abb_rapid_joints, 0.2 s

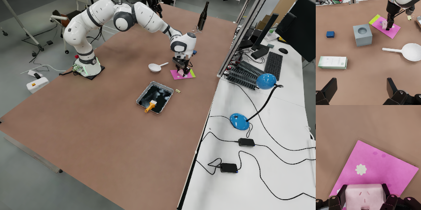R joints 28 57 -2 -68 2 126 138, 673 -182 17, 0 0 -100, -93 37 0, 65. L joints 1 -26 -65 -143 12 157 -62, 309 61 286, 59 -17 -79, -23 -97 4, 87. Camera 853 -1153 867, -20 54 -82, 90 44 7
T_ROB_R: MoveAbsJ [28.2,56.9,-1.8,-68.4,1.6,125.6,138.4], vmax, fine, tool0;
T_ROB_R: g_MoveTo 65.3;
T_ROB_L: MoveAbsJ [1.4,-25.5,-64.7,-142.6,11.9,156.5,-62.5], vmax, fine, tool0;
T_ROB_L: g_MoveTo 86.7;

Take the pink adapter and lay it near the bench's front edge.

T_ROB_R: MoveAbsJ [28.2,54.3,-1.8,-69.8,1.6,124.3,138.1], vmax, fine, tool0;
T_ROB_R: g_MoveTo 26.0;
T_ROB_L: MoveAbsJ [5.3,-25.6,-70.1,-141.5,13.9,157.5,-65.6], vmax, fine, tool0;
